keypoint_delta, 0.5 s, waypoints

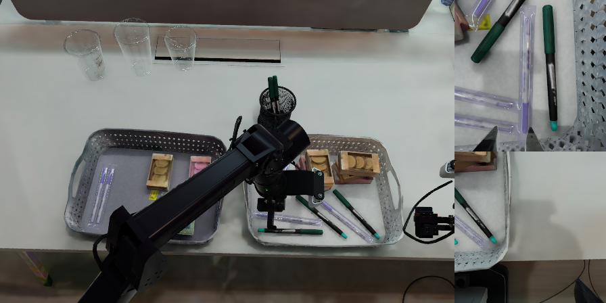R 403 680 244, 1 91 42, 100 0 -3, 86. L 118 781 316, 28 96 -2, -11 1 -99, 23. Camera 870, 1 87 49, 100 -1 0

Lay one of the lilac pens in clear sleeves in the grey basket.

R499501501494499498503500500 L499497498500500503499501494
